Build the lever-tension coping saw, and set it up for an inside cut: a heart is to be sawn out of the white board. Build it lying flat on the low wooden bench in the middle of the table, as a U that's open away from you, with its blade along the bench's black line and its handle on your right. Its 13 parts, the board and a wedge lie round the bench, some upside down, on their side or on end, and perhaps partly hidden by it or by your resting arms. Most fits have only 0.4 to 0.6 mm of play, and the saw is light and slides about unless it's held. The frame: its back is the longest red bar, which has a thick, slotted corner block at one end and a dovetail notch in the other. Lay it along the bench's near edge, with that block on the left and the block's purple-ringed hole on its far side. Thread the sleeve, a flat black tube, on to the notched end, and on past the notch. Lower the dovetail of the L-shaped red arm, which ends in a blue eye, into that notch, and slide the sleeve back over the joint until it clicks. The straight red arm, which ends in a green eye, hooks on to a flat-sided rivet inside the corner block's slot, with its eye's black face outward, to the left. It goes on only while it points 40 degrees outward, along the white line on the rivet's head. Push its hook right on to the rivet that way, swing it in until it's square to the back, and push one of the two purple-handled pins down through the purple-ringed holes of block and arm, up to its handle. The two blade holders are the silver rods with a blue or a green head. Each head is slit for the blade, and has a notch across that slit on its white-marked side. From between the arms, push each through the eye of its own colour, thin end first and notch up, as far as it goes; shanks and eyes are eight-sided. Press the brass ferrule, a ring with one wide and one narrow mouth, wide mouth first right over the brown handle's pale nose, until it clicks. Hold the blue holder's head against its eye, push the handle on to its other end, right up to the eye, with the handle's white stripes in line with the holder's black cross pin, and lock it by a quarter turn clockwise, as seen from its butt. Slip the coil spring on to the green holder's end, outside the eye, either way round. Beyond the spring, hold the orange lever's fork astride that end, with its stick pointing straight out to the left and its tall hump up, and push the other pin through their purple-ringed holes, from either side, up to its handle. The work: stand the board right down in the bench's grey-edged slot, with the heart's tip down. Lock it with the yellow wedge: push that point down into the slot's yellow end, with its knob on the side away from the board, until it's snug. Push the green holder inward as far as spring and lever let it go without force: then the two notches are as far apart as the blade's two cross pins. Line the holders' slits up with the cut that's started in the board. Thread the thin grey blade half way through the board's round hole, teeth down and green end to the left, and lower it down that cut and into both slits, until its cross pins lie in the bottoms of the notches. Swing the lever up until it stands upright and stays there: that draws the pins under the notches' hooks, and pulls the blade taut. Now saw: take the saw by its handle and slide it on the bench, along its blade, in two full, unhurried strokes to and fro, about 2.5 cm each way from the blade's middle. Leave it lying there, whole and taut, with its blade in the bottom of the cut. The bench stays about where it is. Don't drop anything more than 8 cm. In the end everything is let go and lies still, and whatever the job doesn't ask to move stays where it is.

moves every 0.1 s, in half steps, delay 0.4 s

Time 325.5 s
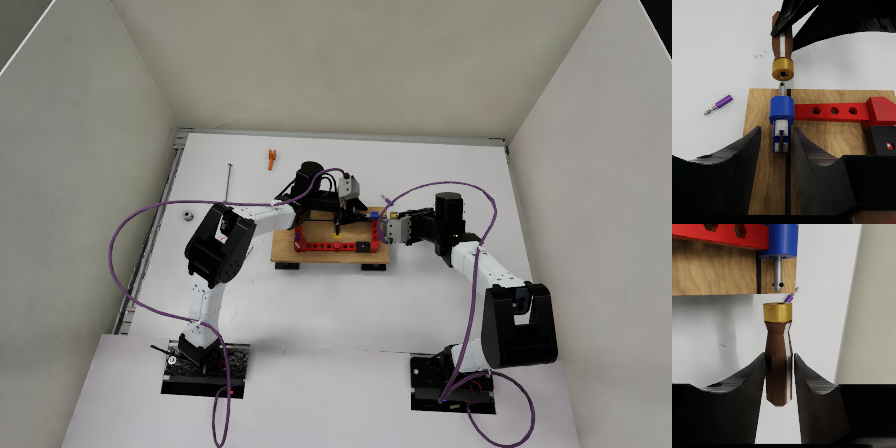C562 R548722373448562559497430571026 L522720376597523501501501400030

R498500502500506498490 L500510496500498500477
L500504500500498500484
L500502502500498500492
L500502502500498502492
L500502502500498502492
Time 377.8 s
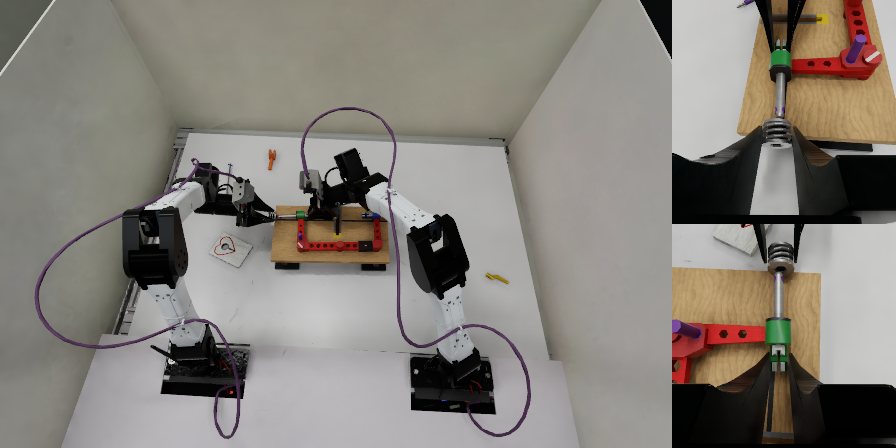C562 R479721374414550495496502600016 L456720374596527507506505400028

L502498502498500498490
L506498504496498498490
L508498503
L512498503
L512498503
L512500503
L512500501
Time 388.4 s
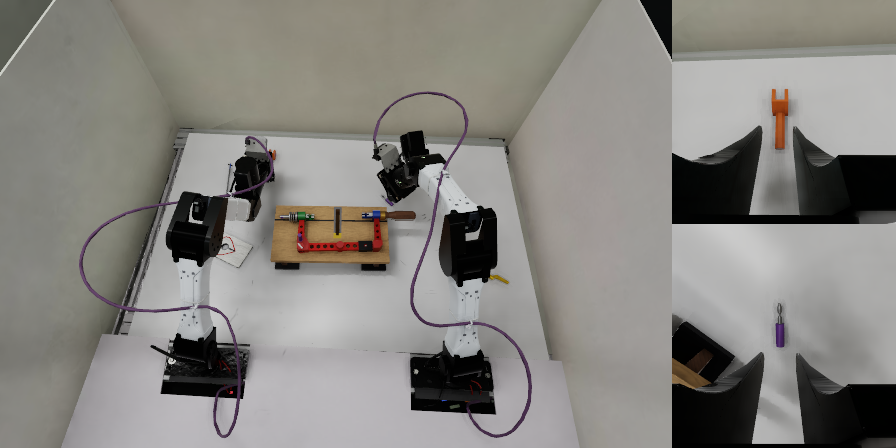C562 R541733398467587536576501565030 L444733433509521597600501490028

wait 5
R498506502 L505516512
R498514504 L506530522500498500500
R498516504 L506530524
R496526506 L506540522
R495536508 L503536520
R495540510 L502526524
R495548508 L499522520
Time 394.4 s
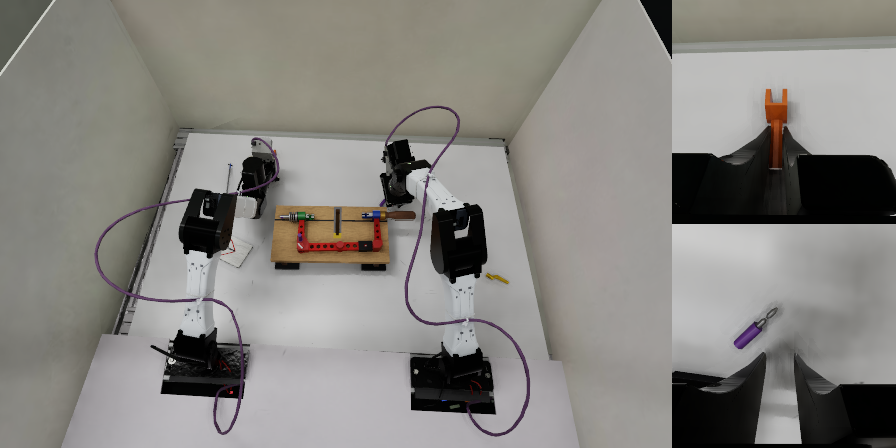C562 R543742396493593536598500518026 L445741439508521597600501491010

R512474521512504499500
R510474521510502499500
R510476521510502499500
R509478517510502499500
R507486510506502498500
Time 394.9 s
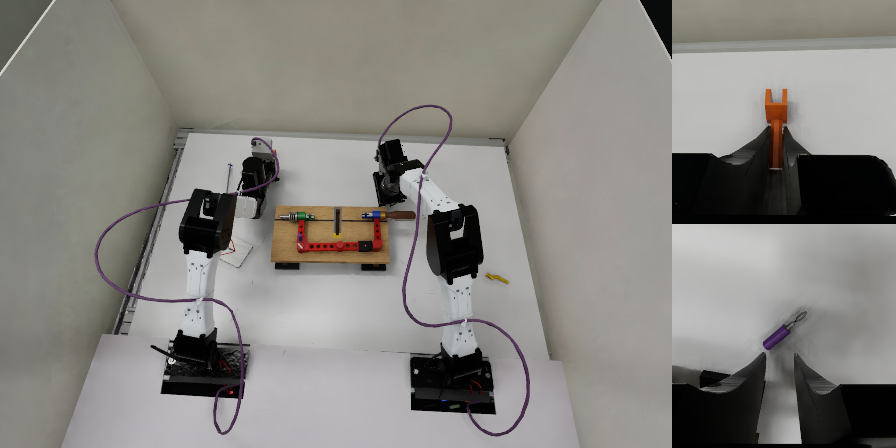C562 R537741396490592537598503519026 L445741439508521597600501491010

R506496504
R508508499
R506512498
R504512496
R504512496
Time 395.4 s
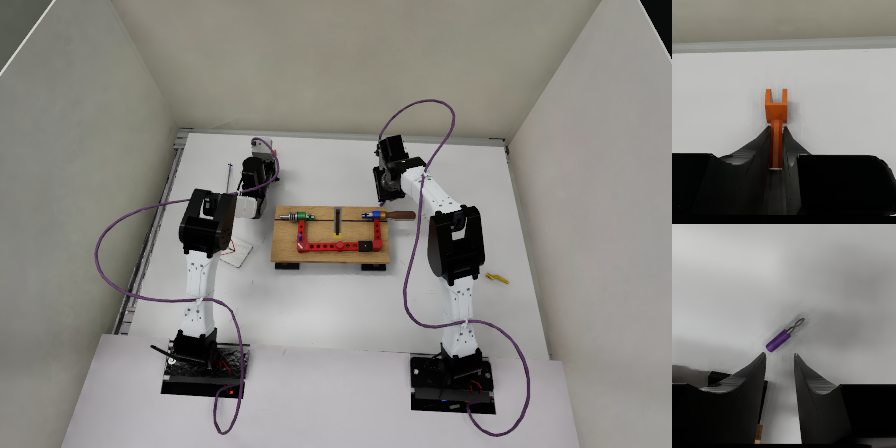C562 R537737399490590543598502519026 L445741439508521597600501491010

R502512496
R502512496
R502512496
R502512496
R502512496
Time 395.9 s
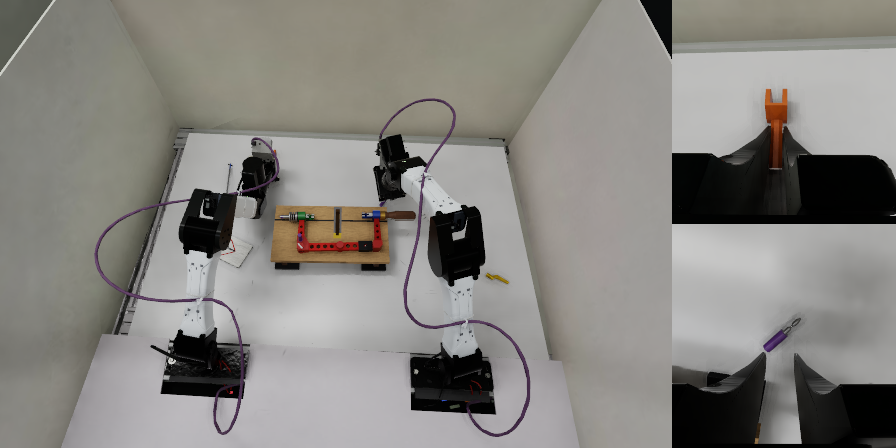C562 R537737399491590543598501518026 L445741439508521597600501491010

R509512491494532500500
R517514485492566501500
R517512483490582501500
R511512481490582499500
R505510484490578499500
R498514478490574499500
R496516470488572497500
R496516466486570497500
R487510493494556498500
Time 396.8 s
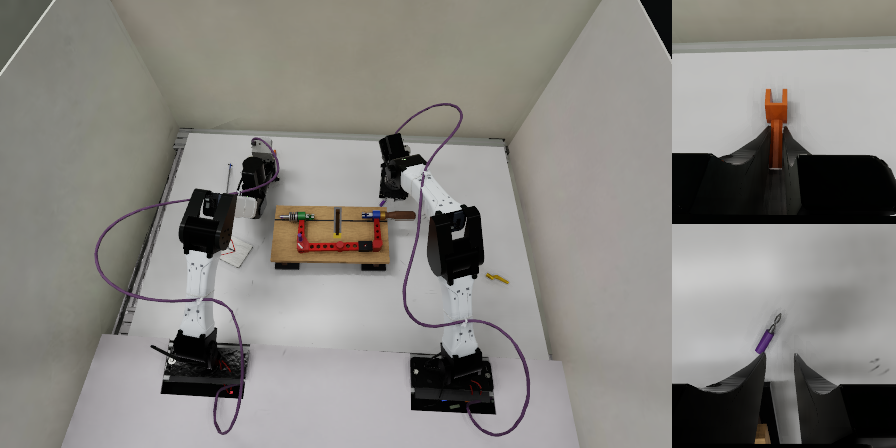C562 R541736400507590542598502480026 L445741439508521597600501491010

R479506518502542500500
R481514513504526500500
R486524499500514498500
R493536482494508496500
R497544480492504495500
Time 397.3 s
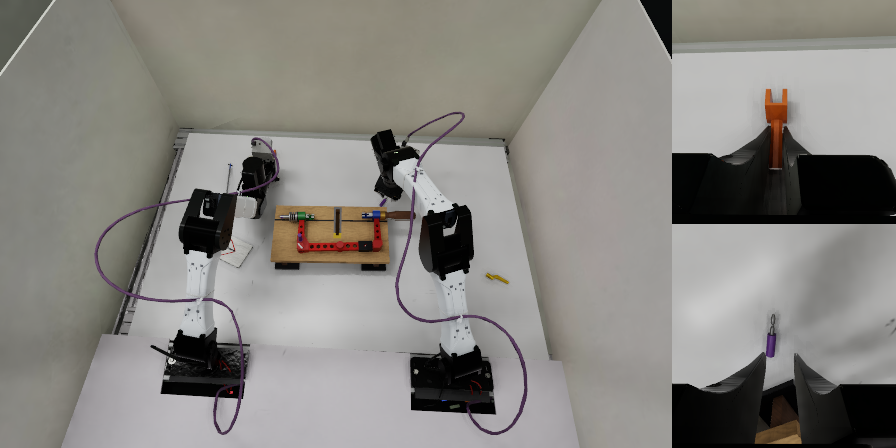C562 R540735401519591537586503449026 L445741439508521597600501491010

R496550478492504495500
R496554478489502493500
R497550480491502493500
R497546482492502495500
R497542482494502494500
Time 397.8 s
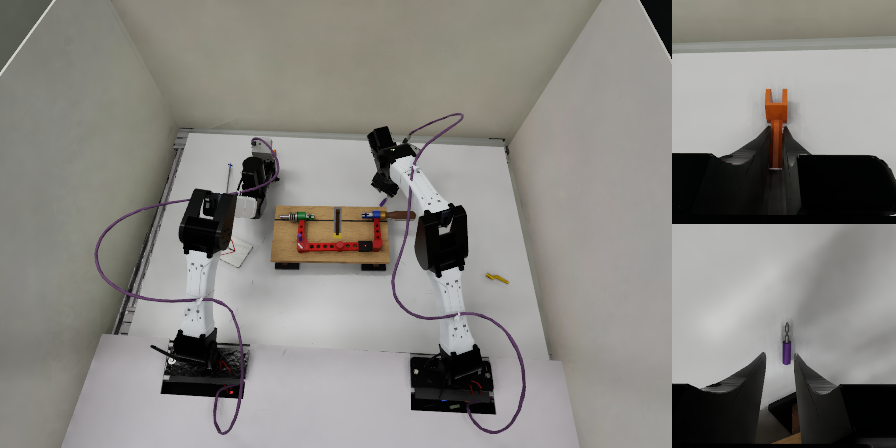C562 R538736404520590538581506442026 L445741439508521597600501491010

R497540480492500495500
R495538480492500495500
R495532482494500494500
R495532482494500494500
R495532482494500494500
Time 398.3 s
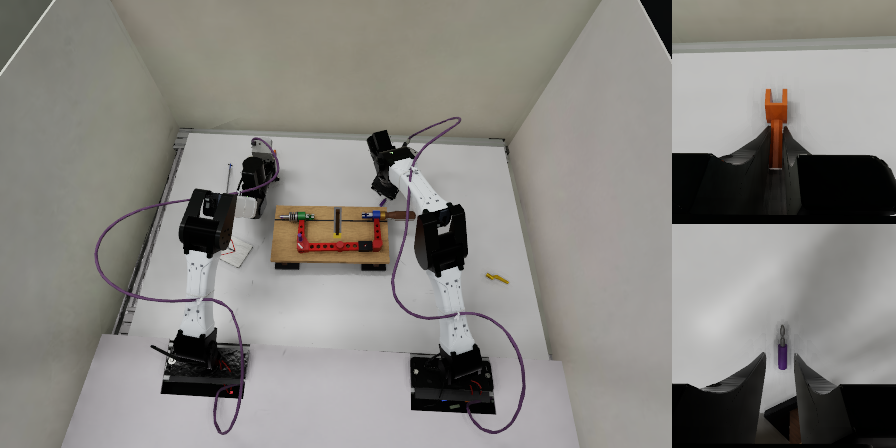C562 R539739403521591537581505442026 L445741439508521597600501491010

R495530482494500494500
R495526484494500494500
R497520490
R500512494
R504504498
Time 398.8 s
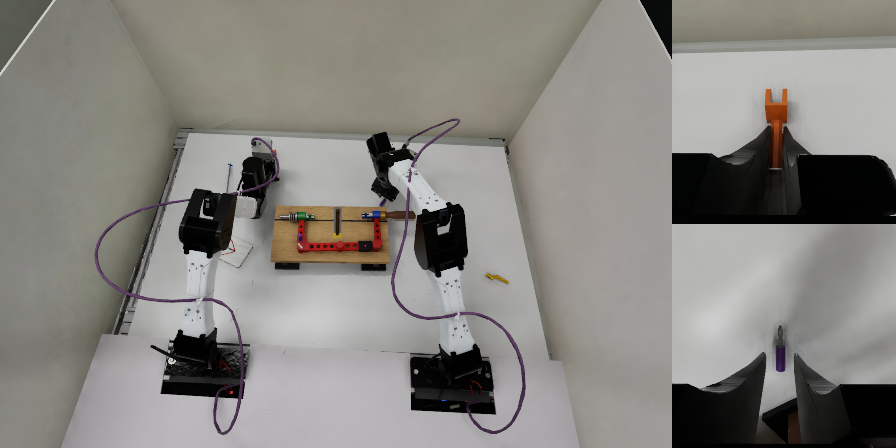C562 R539740402522591536581504442026 L445741439508521597600501491010

R504498500
R504498500
hold
hold
hold
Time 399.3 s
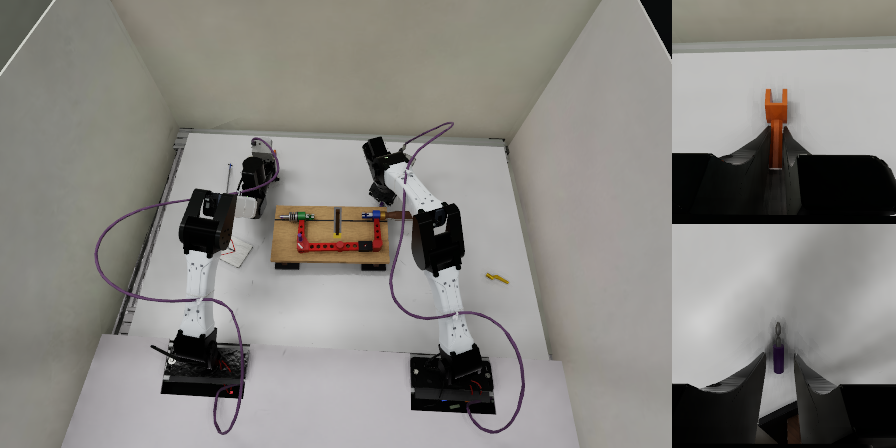C562 R538743401523591534581501442026 L445741439508521597600501491010

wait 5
R502500500500500500494
R502500500500500500494
R500500500500500500486
R500500500500500500490
R500500500500500500493
hold
hold
hold
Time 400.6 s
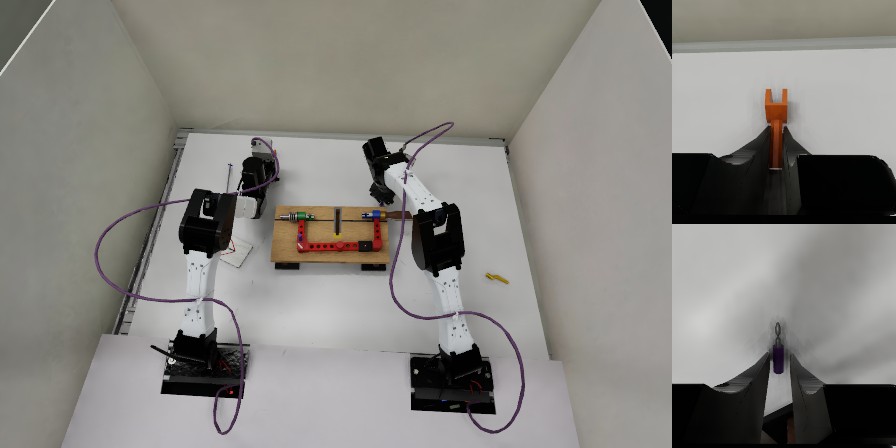C562 R538743401523591534581501442015 L445741439508522597600501491010

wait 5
R500500500500500500488
R500500498500500500488
R500500498500500500492
R500500498500500500492
R500500500500500500492
hold
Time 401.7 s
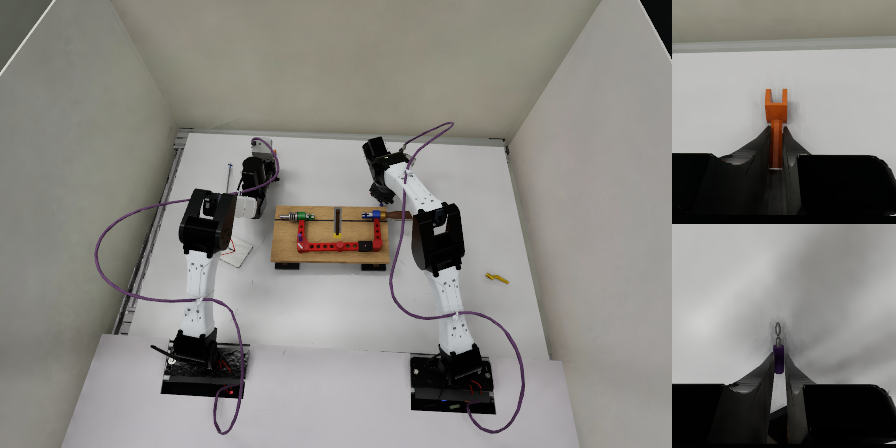C562 R538743401523591534581501442009 L445741439508522597600501491010

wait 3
R502492500
R500484502
R502474504 L500488496
R502464504 L499474492
R501448508 L499456488
R499438514 L499438488
R488420503504496502492 L500402498506500498490
R477412488504492504492 L503368510512500497490
R461390457502488506492 L503332514514504501490
R445358436505482508492 L505304516516510505490
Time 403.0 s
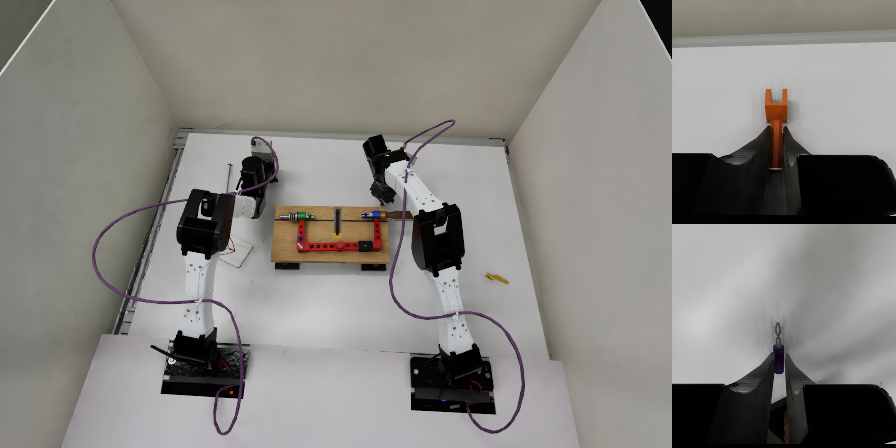C562 R538739400524591533581500442009 L445741436508527596600501491010

R428320415511478513492 L505330510507524518490
R421302401515474517492 L506366502500540528490
R430312387513474519492 L505420486491554537490
R443338378505476518492 L498466472481562541490
R454364369501476516492 L499482458479570540490
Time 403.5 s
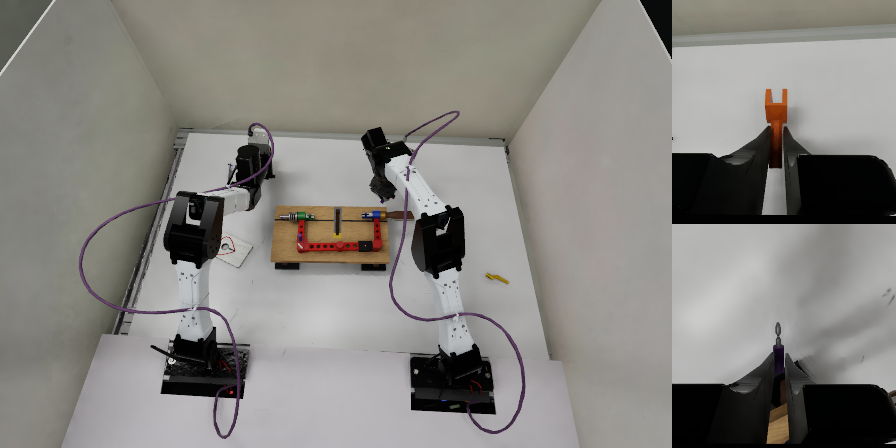C562 R534726395523592533584499445009 L445727433510536593599503488010

R460378363497476514492 L507472451482576533490
R465384350497474516492 L514452441488584523490
R469380346499472518492 L517436437493588515490
R431420383500470522492 L521418426498592504491
R392458426500466524492 L524410416500594494491
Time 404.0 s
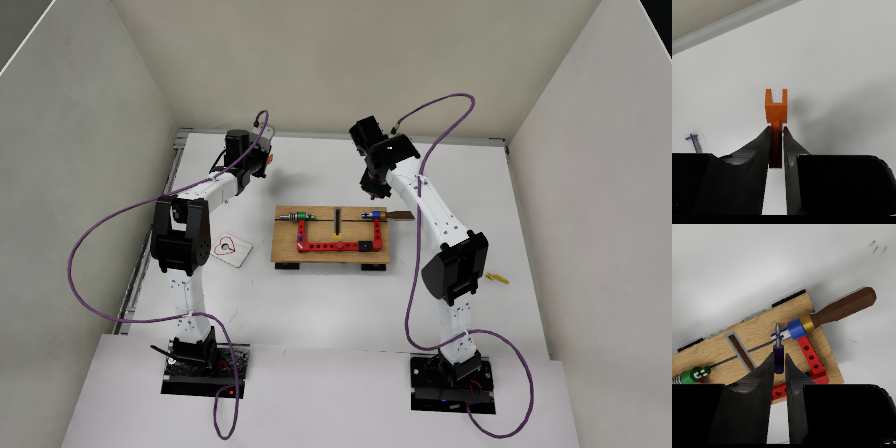C562 R524695375511590543590509458009 L444729423528561574588515454010

R354514478498466522492 L531396402503594482491
R331548514498468522492 L536384393504592470491
R318560535502470524492 L542362385511586453491
R314558539506472528492 L546342380514580441491
R312550530508470531492 L546320384521568428491
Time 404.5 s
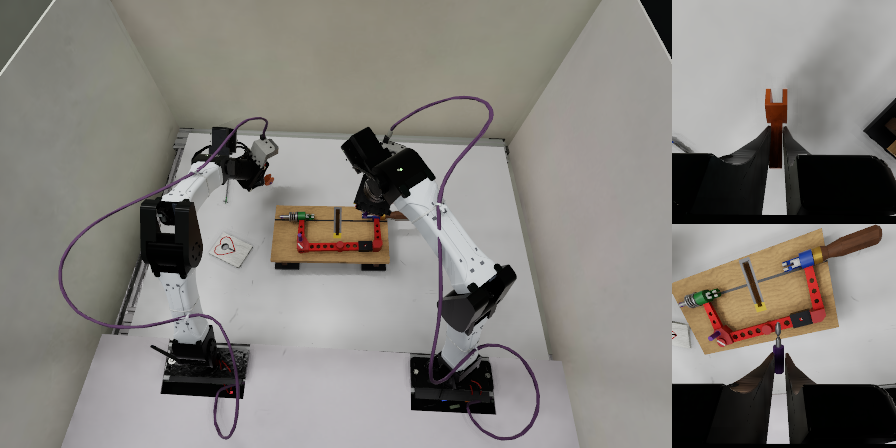C562 R516681356498589545595516473009 L444727406551574544560507420010

R311544522510470533492 L548304392526556420491
R314548511511470535492 L544358417528538422491
R320554503508470533492 L540418439529524426491
R360544502508476529492 L530498466526512444491
R396530507508484526492 L521552488523504460491
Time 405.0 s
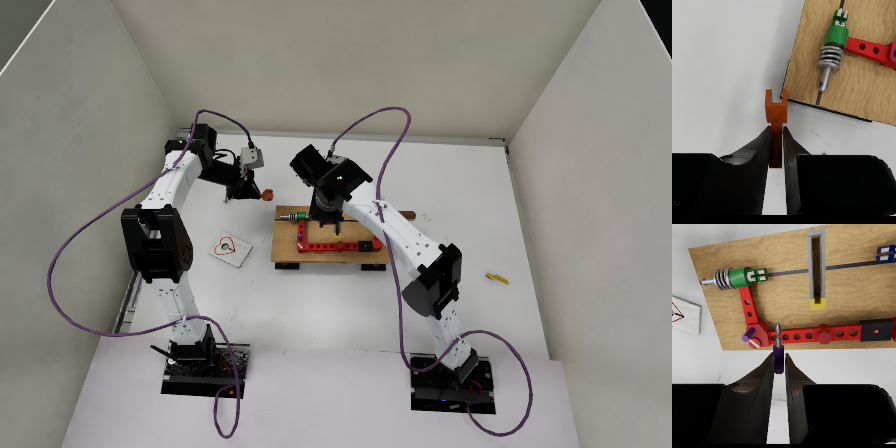C562 R488699359488591539598519488009 L448709384579560510519491402010

R433512513508490524492 L515558513526500474491
R455510513507492520492 L513544535535498481491
R465516509503492516492 L511524547537498485491
R466510506503492516492 L511518545533498486491
R467496508505494518492 L513512541527498488491
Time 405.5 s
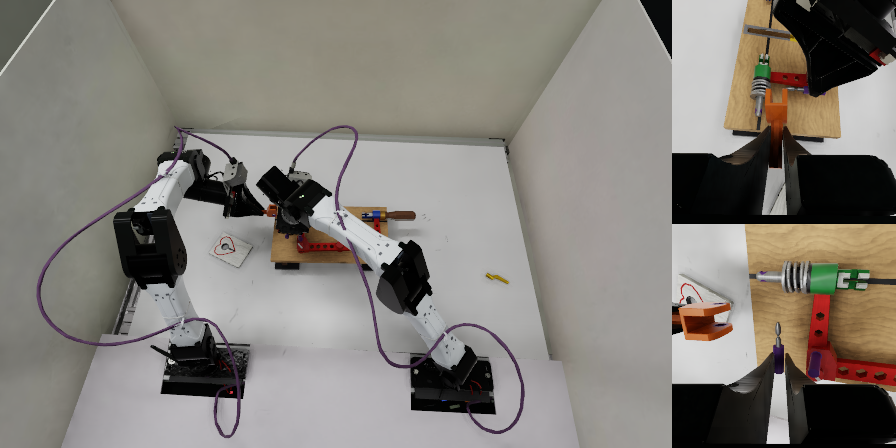C562 R466714359476589539596527500009 L453707368594534499504485401010

R469496508505494516492 L513510537523498486491
R470492506505494516492 L512502533519498487491
R471486508505494516492 L510494531517498487491
R473482508505494516492 L510490529515500487491
R474476506505494514492 L510488527513500487491
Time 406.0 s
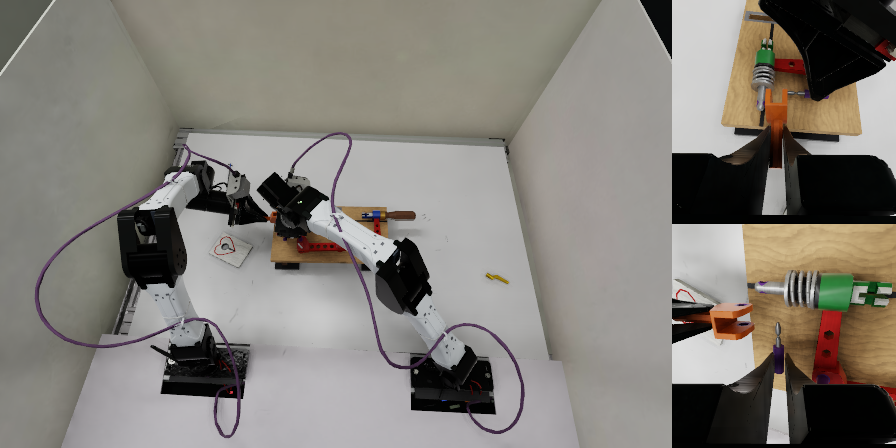C562 R465721360475589539596528500009 L453716369595532502504494400010

R474474504503492514492 L512488525513500487491
R476474502503492514492 L510488525511500487491
R476474502503494514492 L510490525511500489491
R476474502503492512492 L508492522509500491491
R478476502503494512492 L505490518510500495491
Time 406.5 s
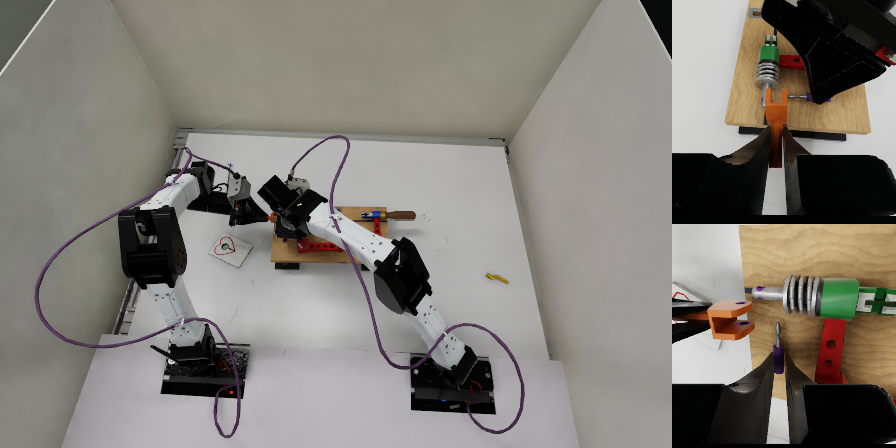C562 R464723361474588539596529500009 L453716370595532503505496400010

R484478501503494508492 L503490510508500497491
R488480503505496508492 L502494504
R492482505504498504492
R496482504
R498484502
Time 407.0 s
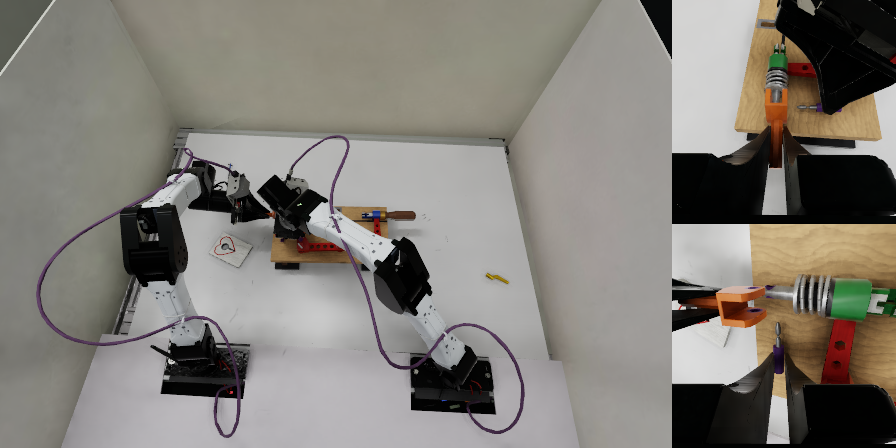C562 R462722361470587538595532502009 L454716373596527504505499400010

R500486502
R500488502
R504492502
R504494500
R504494500
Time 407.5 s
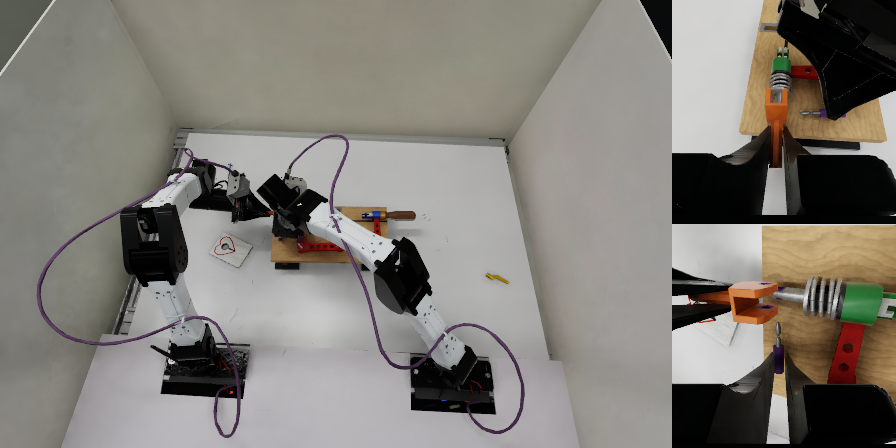C562 R461721361468586539594534504009 L454715374596526505505501400010

R504498500
R506498500
R504498500
R504498500
hold
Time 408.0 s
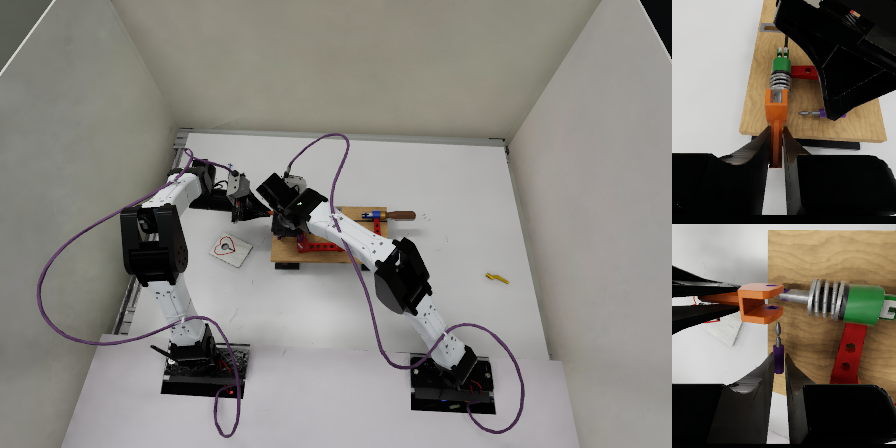C562 R461720361467586539594534504009 L454715374596526505505501400010

hold
hold
hold
hold
hold
hold
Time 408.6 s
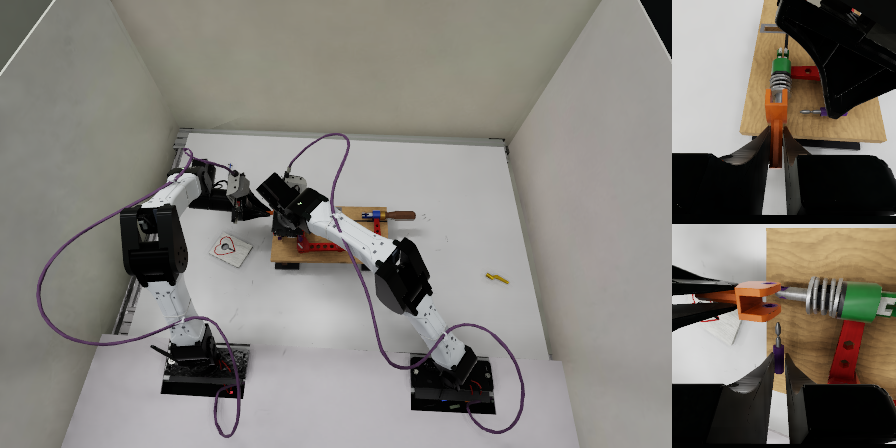C562 R461720361468586539594534504009 L454715374596526505505501400010

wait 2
R500502504502502502492 L500510506502506500491
R501502508502504500492 L503518510506510500491
R499504508 L503518512506510500491
R499508508502504500492 L503528512504508500491
R498512506502506500492 L504532504
R498514506 L502526506
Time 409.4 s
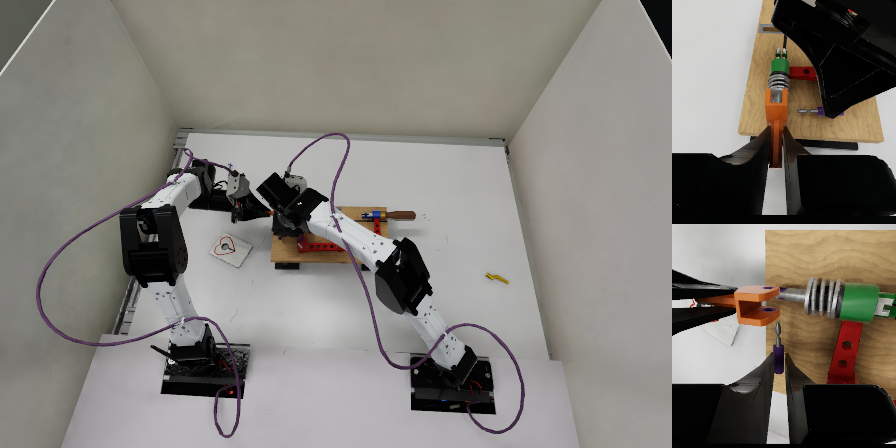C562 R461719361468586540594533503009 L454714373596526504504501400010

R498516506 L502530506
R499518508502506500492 L502534506
R496522506 L502538504496502500491
R496524504 L502542502
R496524504 L502538502
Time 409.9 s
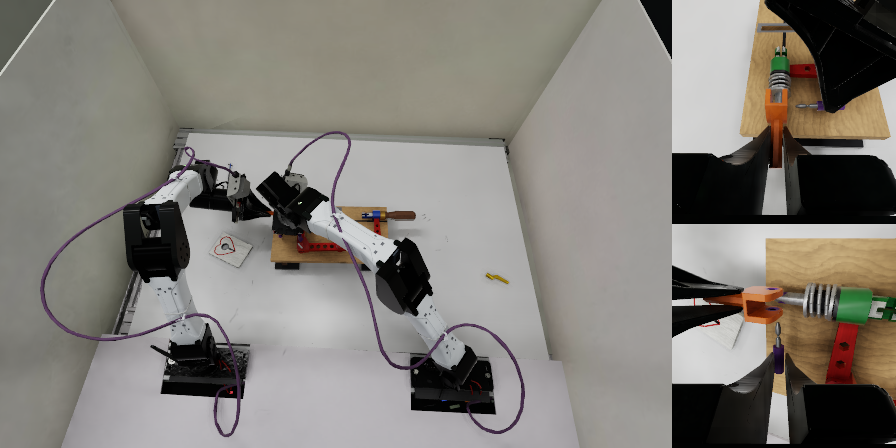C562 R462719362469585542594533503009 L455716374597526502501503400010

R496526500 L502536502
R498526498 L502532504
R498526498 L502530504
R498528498 L502530504
R498524498 L502530502
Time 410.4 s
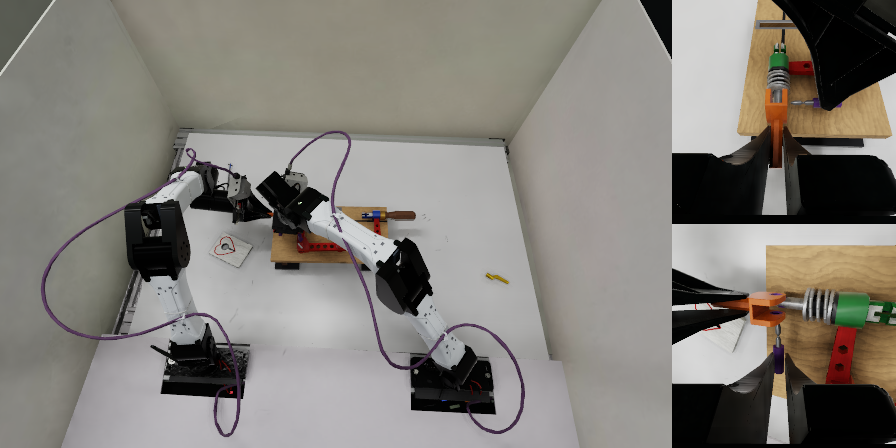C562 R462719363469585544594533503009 L455718374597526502501502400010

R498516498 L500528502
R498510500 L500516502
R498508500 L500504502
R498508498
R500508498
